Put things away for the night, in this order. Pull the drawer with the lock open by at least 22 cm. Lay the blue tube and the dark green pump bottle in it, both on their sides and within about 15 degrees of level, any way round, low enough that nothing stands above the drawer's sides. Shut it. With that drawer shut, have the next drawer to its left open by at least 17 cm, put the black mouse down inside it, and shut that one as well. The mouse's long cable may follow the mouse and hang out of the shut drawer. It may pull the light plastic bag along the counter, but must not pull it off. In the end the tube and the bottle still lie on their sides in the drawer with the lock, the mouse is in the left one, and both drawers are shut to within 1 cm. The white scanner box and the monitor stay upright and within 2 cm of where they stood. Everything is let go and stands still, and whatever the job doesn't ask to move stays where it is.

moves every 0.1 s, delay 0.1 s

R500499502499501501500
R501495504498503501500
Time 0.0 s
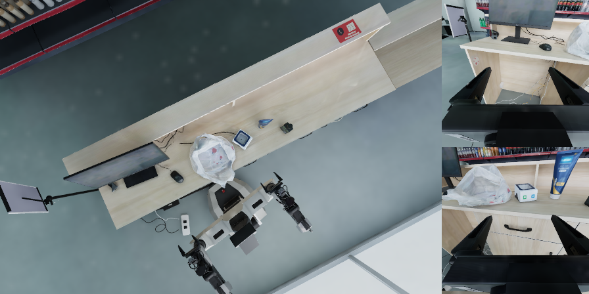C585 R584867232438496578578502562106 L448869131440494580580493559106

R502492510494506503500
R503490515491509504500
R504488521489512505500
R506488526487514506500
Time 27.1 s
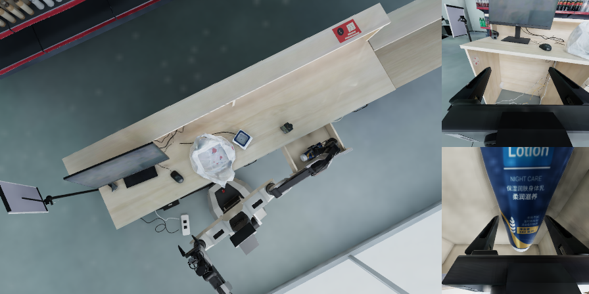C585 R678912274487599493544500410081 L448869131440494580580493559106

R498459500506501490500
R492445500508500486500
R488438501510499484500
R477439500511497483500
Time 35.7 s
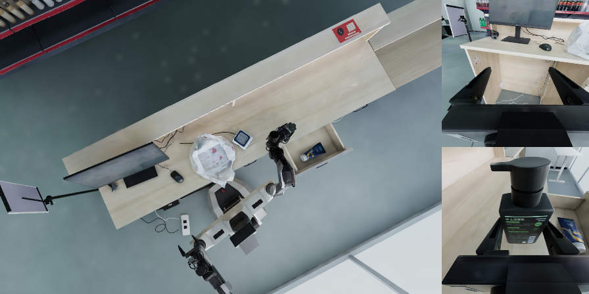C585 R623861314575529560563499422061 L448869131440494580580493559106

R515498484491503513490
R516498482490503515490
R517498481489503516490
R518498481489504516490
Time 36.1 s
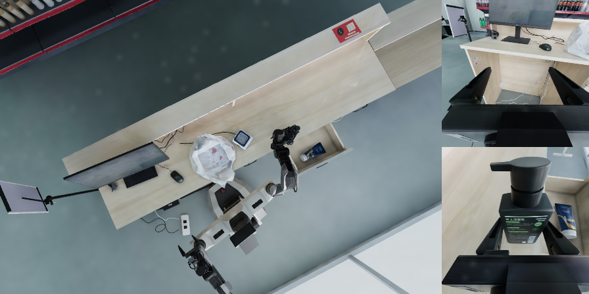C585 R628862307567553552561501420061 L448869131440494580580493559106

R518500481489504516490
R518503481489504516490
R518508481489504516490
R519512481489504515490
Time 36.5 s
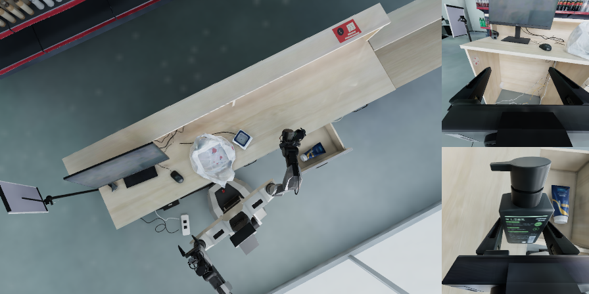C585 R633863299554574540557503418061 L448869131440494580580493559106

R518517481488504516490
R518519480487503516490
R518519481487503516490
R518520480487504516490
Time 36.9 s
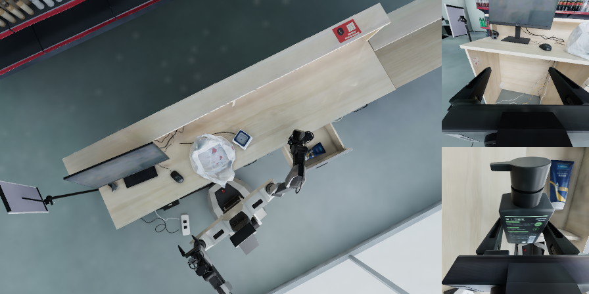C585 R638869292536590526553503415061 L448869131440494580580493559106

R518520481487504516490
R518521480487503517490
R517523481487503517490
R517524481487504517490
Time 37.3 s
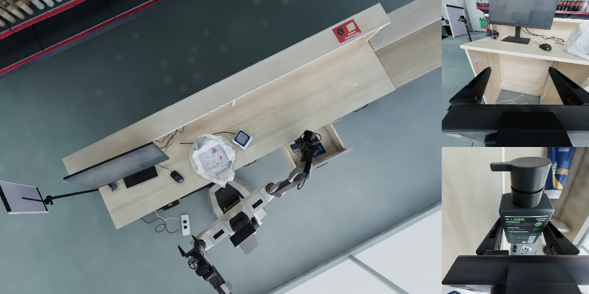C585 R644876285515598512549503413061 L448869131440494580580493559106

R513531484487503516490
R510538487488503515490
R505529491492502510490
R501531494493501508490
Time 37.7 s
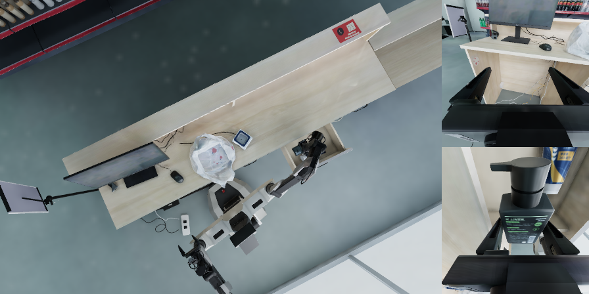C585 R649886281497600499545500411061 L448869131440494580580493559106

R498534496495501508490
R498540497494501509490
R498542495493501509490
R498538496495501507490
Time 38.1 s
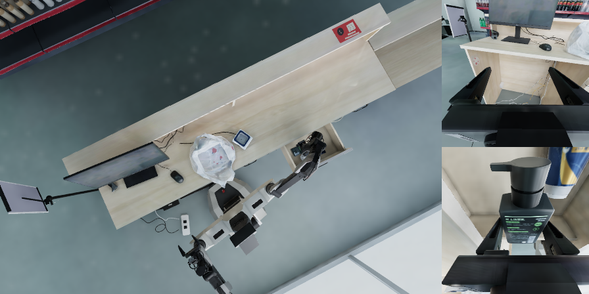C585 R649898281488599495544501410061 L448869131440494580580493559106

R497532496496500506490
R497524496496500505490
R498520497497500504490
R498517498498500503490
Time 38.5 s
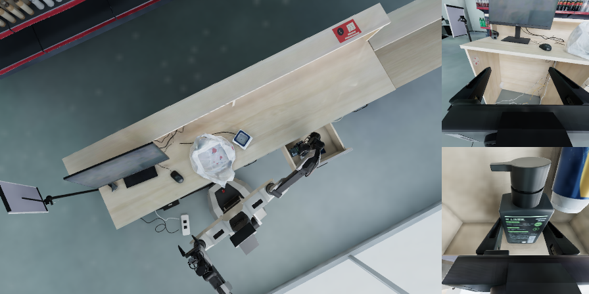C585 R648908280483598492544500410061 L448869131440494580580493559106

R497514497498500503490
R497511496498500503490
R497510496498500502490
R497509497
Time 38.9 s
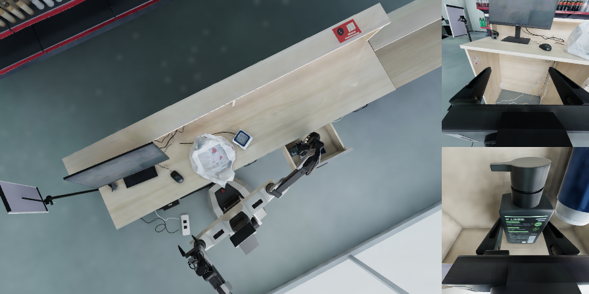C585 R649912280482598492543500410061 L448869131440494580580493559106

R497509497
R497509497
R497507497
R498504497498499502514
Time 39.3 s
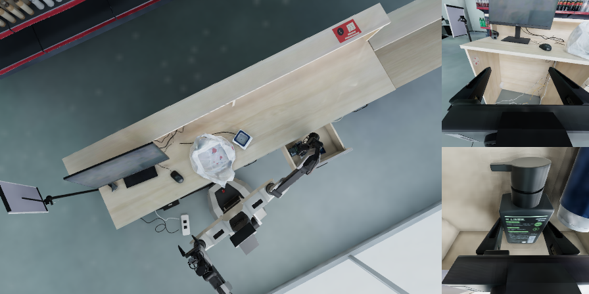C585 R648915280482598492543500410061 L448869131440494580580493559106

R498502497498499502514
R497502497498500501512
R497502497
R497503497
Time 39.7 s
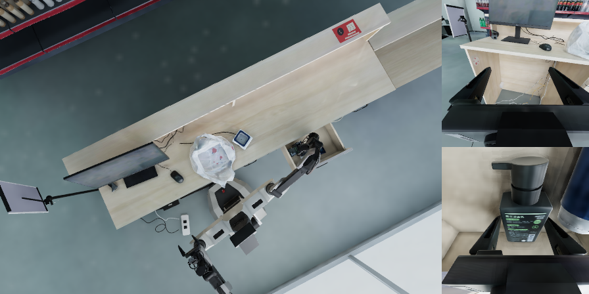C585 R649915280482598492544500410073 L448869131440494580580493559106

R497502497
R497502497
R497502497
R497502497
R497502497
R498502498
R499501498
hold
R500495499500499500500
R500490498501498499500
R500475497503495496500
R501462497505492493500
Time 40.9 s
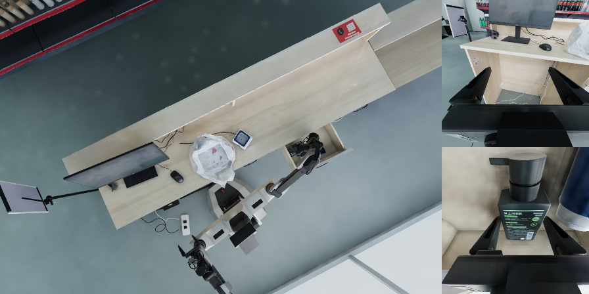C585 R649912279484598491546500411073 L448869131440494580580493559106

R503450492507490490500
R505445486509489488500
R509447476510489487494
R511452467510488488494
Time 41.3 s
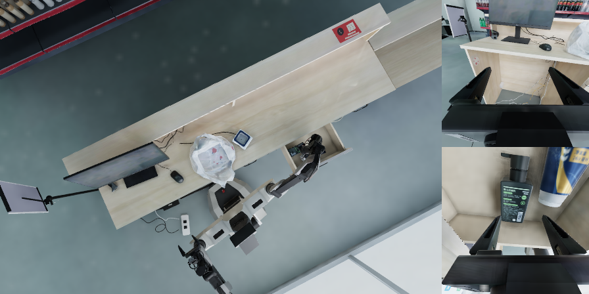C585 R650894275499600499560500420072 L448869131440494580580493559106

R514466463509490491485
R516477464509492492488
R515486466507493494493
R515492466506494495486
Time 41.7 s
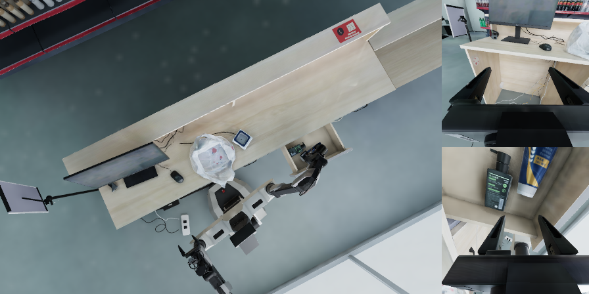C585 R656885261508599509572500431057 L448869131440494580580493559106

R517495465506494495487
R518497463506493496492
R512498475504497497500
R513500475504498497487
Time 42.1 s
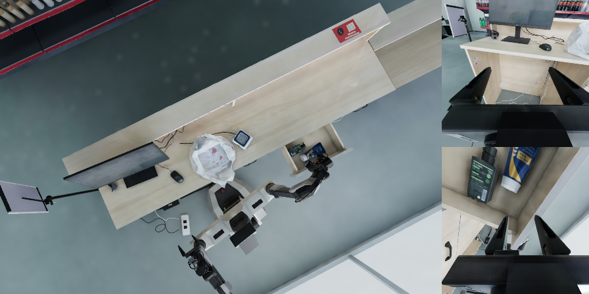C585 R662884249512598517578501438045 L448869131440494580580493559106

R514501472505493497487
R518502463505494496492
R517510466505493496491
R515519469505491496492
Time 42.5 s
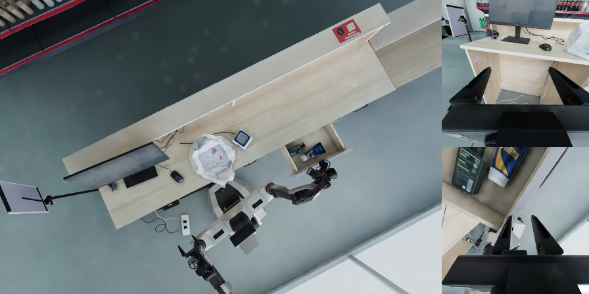C585 R667885239515595527587500450029 L448869131440494580580493559106

R509517478504494498495
R502522491504493500500
R497528503505488499500
R489526516504486499500
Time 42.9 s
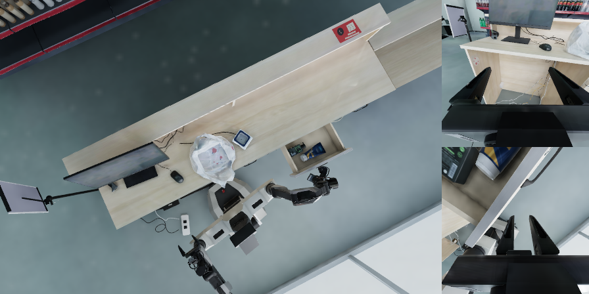C585 R669893235515592535593499464025 L448869131440494580580493559106

R484518526504485499500
R487508524503488499500
R486504525502489499500
R480502534504486500500
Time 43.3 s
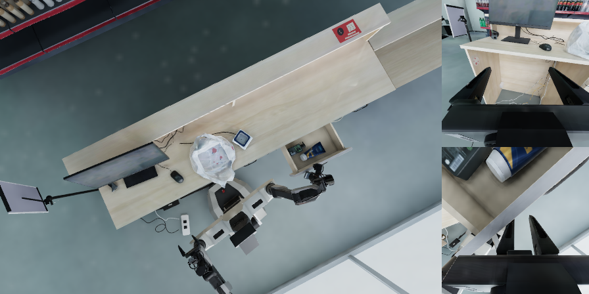C585 R666897242513591539597496476024 L448869131440494580580493559106

R479501535505485501500
R477500536505485501500
R479500536504485499500
R480501532504486500500
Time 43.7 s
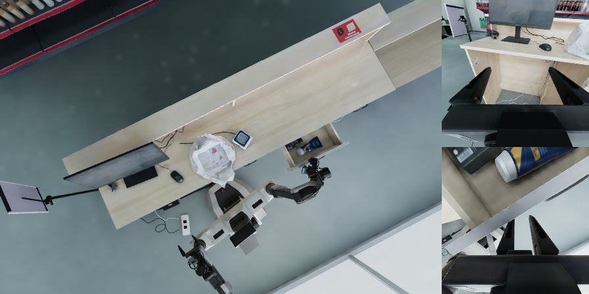C585 R660897254508589545600494494024 L448869131440494580580493559106

R478501534504485501500
R477501536504485500500
R479502533504486500500
R478502534504485500500
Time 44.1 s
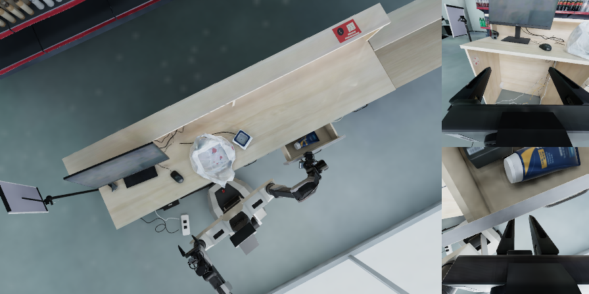C585 R654897266501586550599492511024 L448869131440494580580493559106

R478502534503484500500
R480501532503486500500
R479501534504486500500
R478501536504485500500
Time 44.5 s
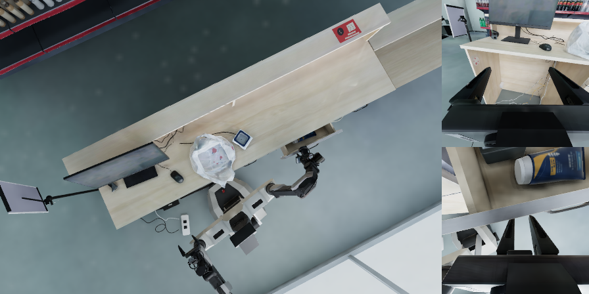C585 R648898277494585552596491526024 L448869131440494580580493559106

R480501533504486500500
R481501530504488500500
R484501525503490500500
R486501521502492500500
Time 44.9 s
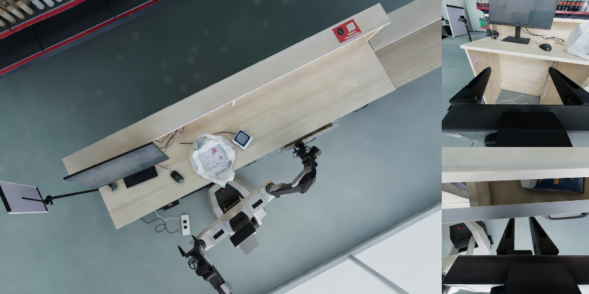C585 R643898287488583554591488539024 L448869131440494580580493559106

R487501518501494500500
R491501512501496500500
R492501511501496501500
R493501510501497501500
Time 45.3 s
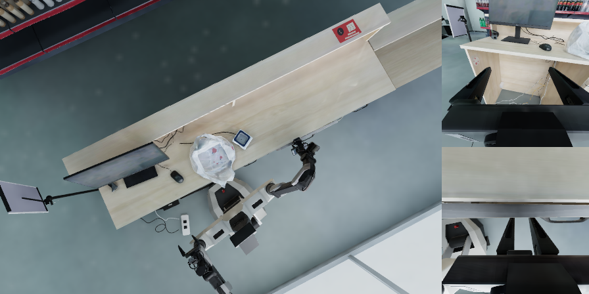C585 R640898292486583554589487543024 L448869131440494580580493559106

R492500511
R492500511
R492500511
R493500510
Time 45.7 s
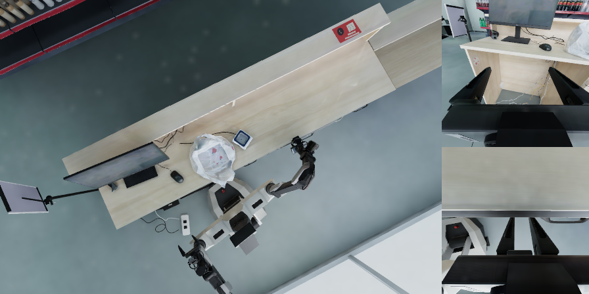C585 R639898294486583554589487544024 L448869131440494580580493559106

R493500510
R494500507
R495500505
R496500504
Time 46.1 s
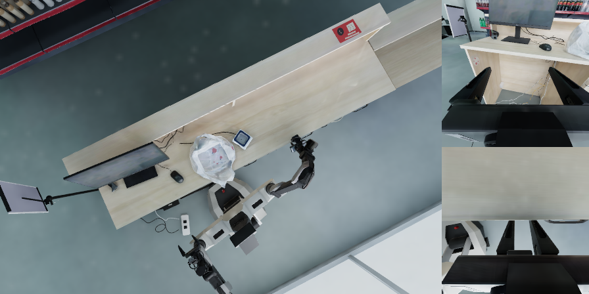C585 R638898296485583554589487544024 L448869131440494580580493559106

R496500503
R496500503
R496500503
R496500503
R496500503
R496500503
R497500502
R499500501
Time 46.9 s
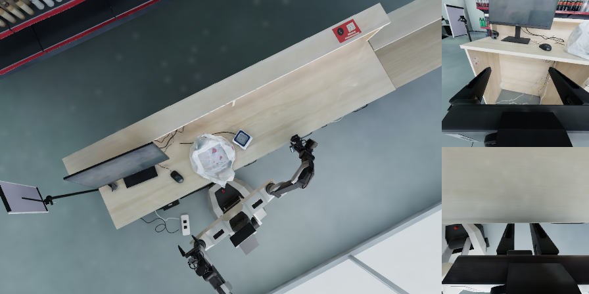C585 R638898296485583554588487545024 L448869131440494580580493559106

hold
hold
hold
R499499501
R499500501
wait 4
R496498497501498499500
R494497492502497498500
R488493482504495494500
R483489472504494491500
R489490476502497493500
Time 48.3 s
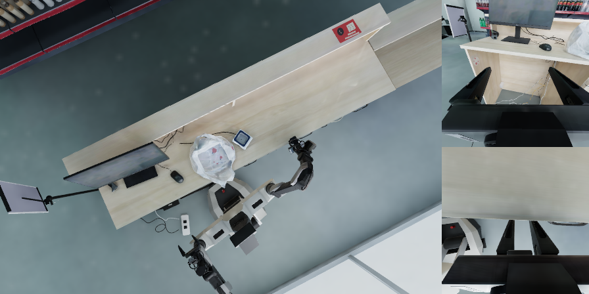C585 R632897292484581557584481551024 L448869131440494580580493559106

R490490477503498492500
R485493473504496490500
R479492468503495490500
R477491471504495489500
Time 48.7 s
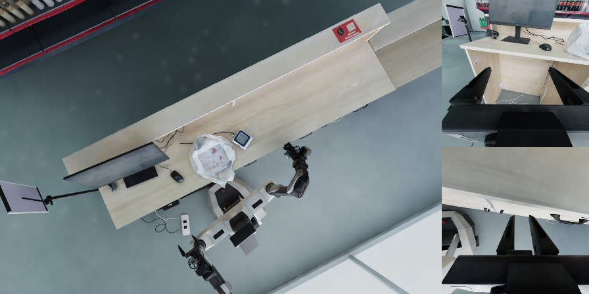C585 R625895283488580559578471556024 L448869131440494580580493559106

R475491474505495488500
R472493473505494489500
R471493474505494489500
R472493476505494489500
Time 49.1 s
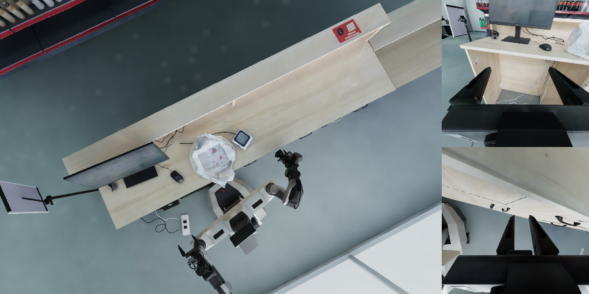C585 R614893275493578563567457560024 L448869131440494580580493559106

R471493476506494490500
R471493476506494490500
R470494476505493489500
R469494477505492490500
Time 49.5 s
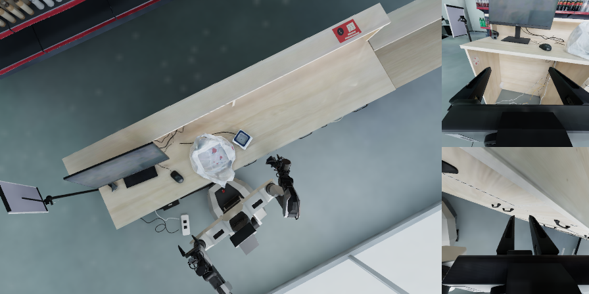C585 R602890267498574568556445562024 L448869131440494580580493559106

R468497477506491489500
R468500476506490488500
R473502479504491490500
R474506480504490488500
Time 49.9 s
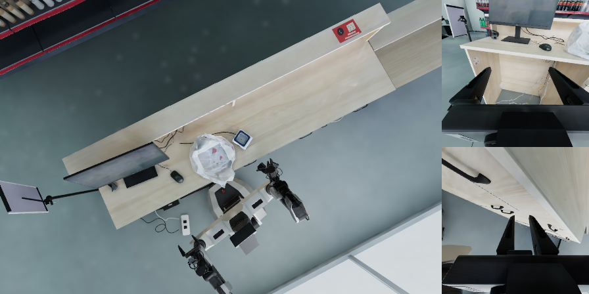C585 R589889260499569573542434563024 L448869131440494580580493559106

R473509480506489485500
R481509485503490488500
R483511486503490487500
R482511486506492485500
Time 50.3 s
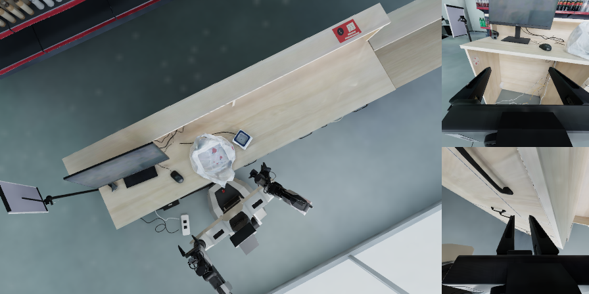C585 R580891254499563577527426561024 L448869131440494580580493559106

R474515482506488481500
R473516482507488480500
R474514487508489482500
R478513491507490483500
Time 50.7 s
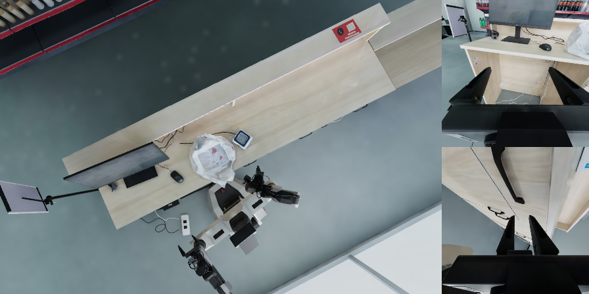C585 R569897247500557582502418557024 L448869131440494580580493559106

R484510495506493486500
R488508500505495489500
R491506503505496492500
R493504505505498494500
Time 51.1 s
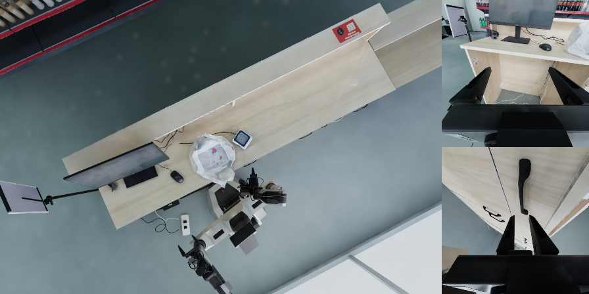C585 R563901246499554584485417553024 L448869131440494580580493559106

R495503504504499495500
R496502504503499495500
R499499504503499496500
R500499505503500497500
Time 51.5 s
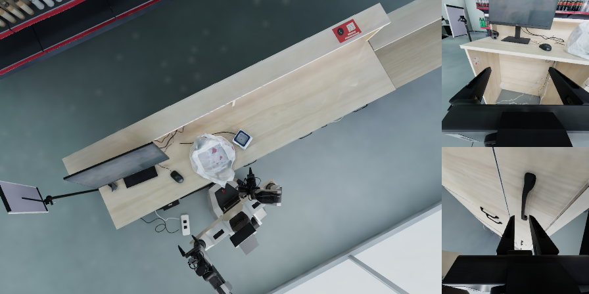C585 R560903246499552585479417551024 L448869131440494580580493559106

R499499506504500498500
R498500507504500497500
R501500506503500497500
R504499506502501498500
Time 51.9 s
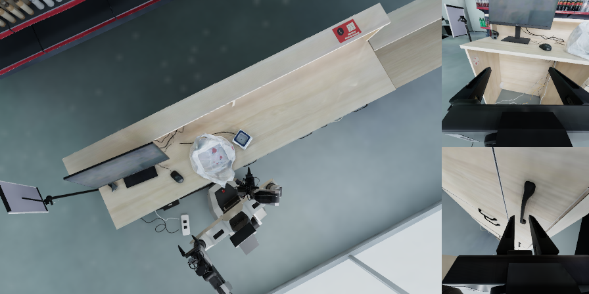C585 R557904247498551586476416549024 L448869131440494580580493559106

R505497505502502499500
R505496504502502499500
R505496504502502499500
R505496504502502499500
R505496504502502499500
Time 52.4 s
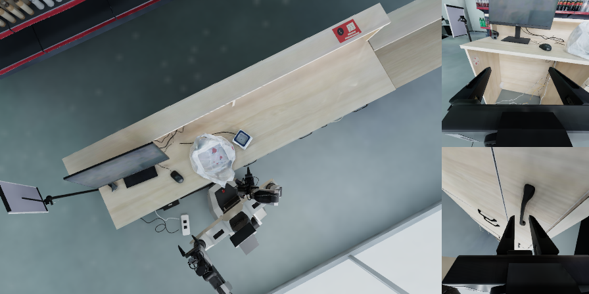C585 R557904247498551586476416549024 L448869131440494580580493559106

R505497504502502499500
R505497504502502499500
R505497504502502499500
R505497504502502499500
R505497504502502499500
R505496504502502499500
R505496504502502499500
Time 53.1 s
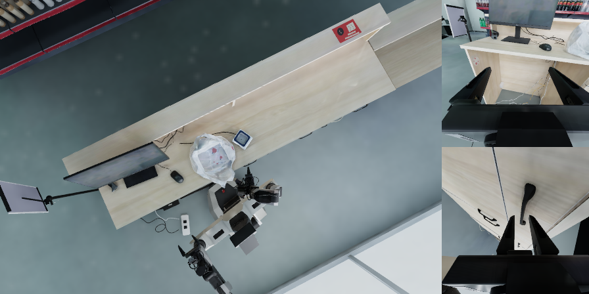C585 R557904247499551586476416549024 L448869131440494580580493559106

R503497503
R503497503
R503497503
R503497503
R503497503
R503497503
R503497502
R503497502
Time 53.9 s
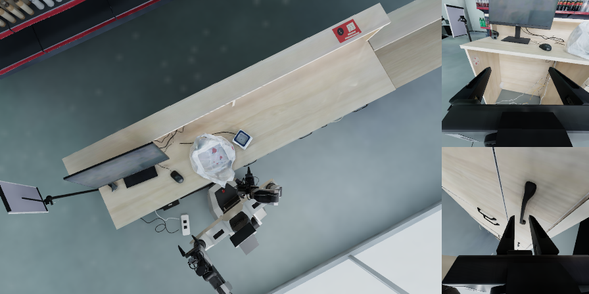C585 R558904248499550586476416549024 L448869131440494580580493559106

R502498502
R501498502
R502498502
R502498501
R502498501
R501498501
R501498502
R501498502
R502498501
R502498501
R501500505 L499496501499500498500
R500502510 L499493501498501497500
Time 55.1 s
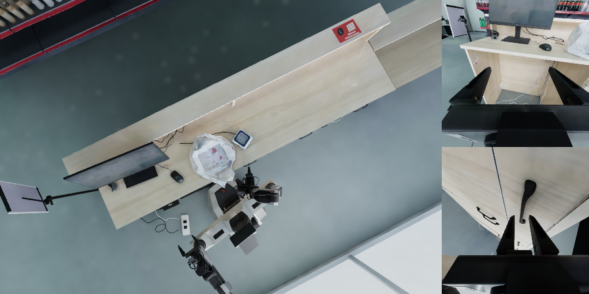C585 R557904248499550586476416549024 L448869131440495580580493559106

R500504515 L496483505496501493500
R503507518 L494475510494502489500
R503506514 L490470516492502488500
R505504508 L490470521491503488500
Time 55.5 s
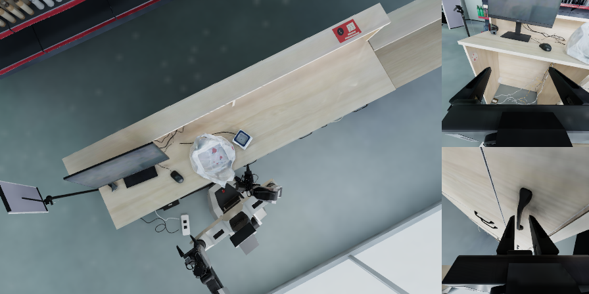C585 R556906253499550587477415548024 L445861134440507580579487560106

R504502505 L493475521492503490500
R503502504 L493479525492503491494
R503501503 L490481528492501491494
R503501503 L486481528492499491500
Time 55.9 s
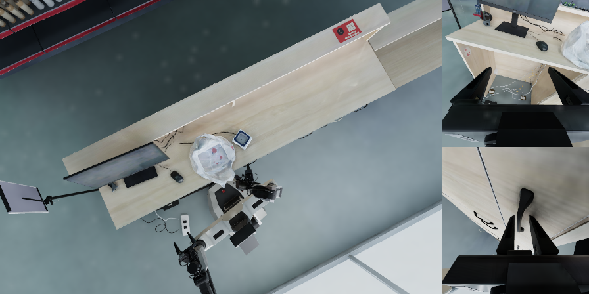C585 R556906255499550587477415548024 L442852143445524580579482559101

R503501503501500499476 L490485533492500493500
R502501503501501500476 L491487535492500494500
R502499503502501500489 L495491539491502494500
R503498503502502499491 L495494539492501494495
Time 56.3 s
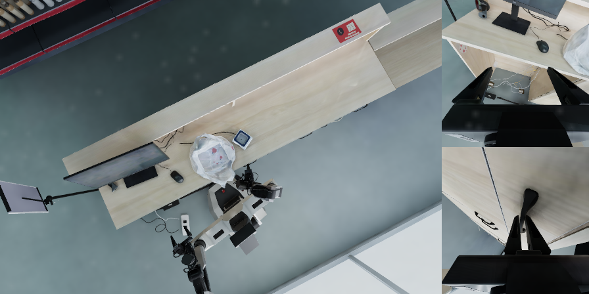C585 R557907254498551586476416549010 L438847156447537576576482562101

R503498504502502499491 L497497540492501495495
R503498504502501499491 L497499539492500496500
R504498503 L499502539493500497500
R504498503 L501505540493500497500
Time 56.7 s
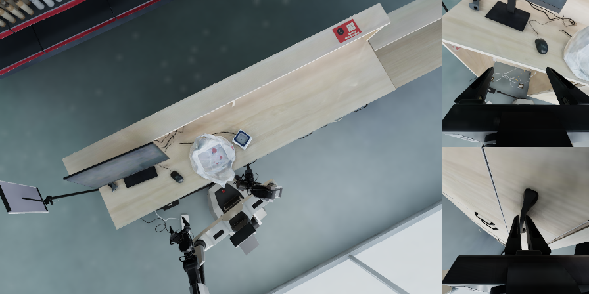C585 R557907254498551586477416549010 L437846170449547572575483564096

R504498504 L502507540492501497500
R505498501 L504509539493501498495
R506498498 L505510538494500499495
R507498496 L507512538493500499500
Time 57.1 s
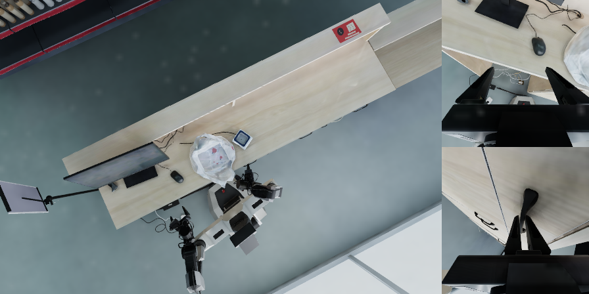C585 R557907254498550586477416549010 L438849185451555567574487565092

R509498490 L508515537493500499500
R512498483 L509517536493500499500
R513498480 L509518535493500500500
R515498476 L509518535494500500495
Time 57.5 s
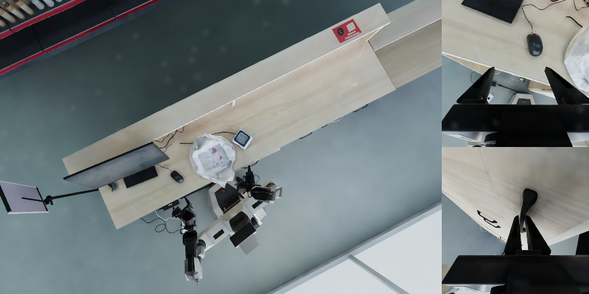C585 R559907249499550587479415548010 L441855198451561562574492567092

R517498472501499497492 L509520534494500500495
R518498471501498496491 L508520533494500500500
R518498470501498496491 L503520533495498499500
R518498469501498496491 L499519534495497499500
